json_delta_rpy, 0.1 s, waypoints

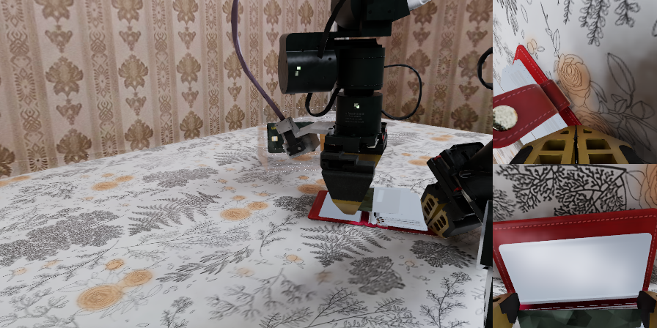R 268 73 26, -2 -2 -100, 40 -92 1, 84. L 162 57 13, 59 -22 -78, -72 30 -63, 0. Camera -8 536 228, 69 -65 -30, -69 -73 0

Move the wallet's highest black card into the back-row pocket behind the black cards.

{"right": {"position": {"x": 24.6, "y": 8.5, "z": 2.9}, "rotation": {"roll": 1.0, "pitch": -1.9, "yaw": 1.0}, "grip": 0.87}, "left": {"position": {"x": -2.2, "y": 3.7, "z": -4.0}, "rotation": {"roll": 1.1, "pitch": 1.1, "yaw": -0.4}}}
